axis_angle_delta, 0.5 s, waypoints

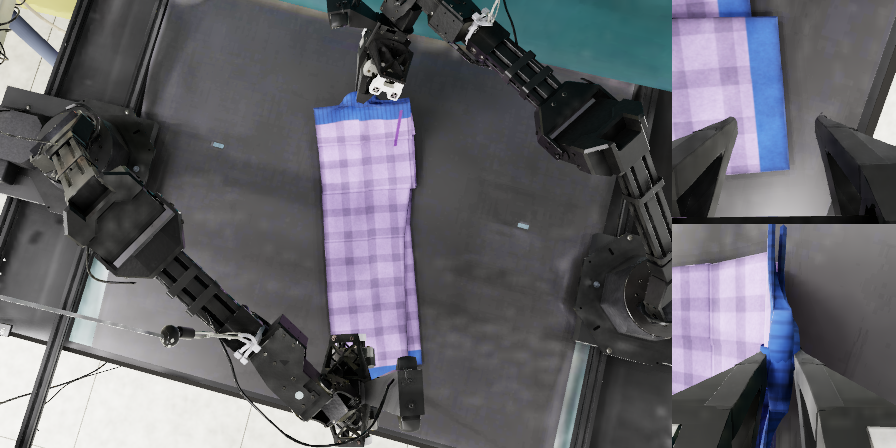R 203 51 99, -57 27 -78, 82 27 -51, 11. L -239 -73 86, 9 -37 -93, -96 -29 3, 43. Camera -161 1 1061, 15 4 -99, 25 -97 0

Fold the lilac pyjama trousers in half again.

right rotation: 0.09 -0.41 0.90 0.1; gripper: 0.0
left position: -0.3 -0.2 -4.5; rotation: -0.03 -0.07 1.00 3.6; gripper: 3.2
